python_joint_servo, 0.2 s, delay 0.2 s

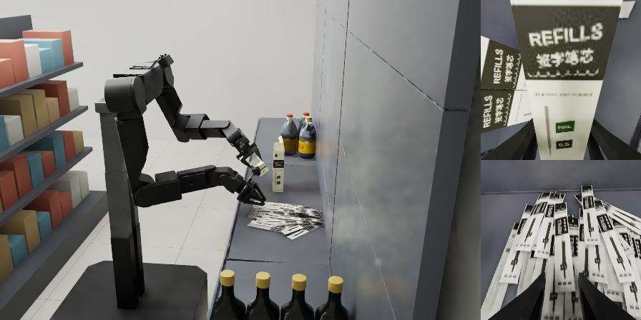R joints -6 -4 25 -88 4 -28 39, 469 -75 54, 83 -5 -55, -6 -100 0, 36. L joints 12 -35 -22 102 -4 -41 -35, 435 195 94, 65 -33 -68, -76 -28 -59, 46. Camera 558 -1766 840, -10 93 -34, 99 10 0
right.servo_j([-0.102, -0.069, 0.437, -1.530, 0.067, -0.493, 0.677])
right.gripper.move(0.036)
left.servo_j([0.208, -0.605, -0.381, 1.777, -0.073, -0.715, -0.613])
left.gripper.move(0.046)

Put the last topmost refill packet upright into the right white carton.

right.servo_j([-0.098, -0.029, 0.443, -1.529, 0.001, -0.462, 0.639])
right.gripper.move(0.037)
left.gripper.move(0.042)
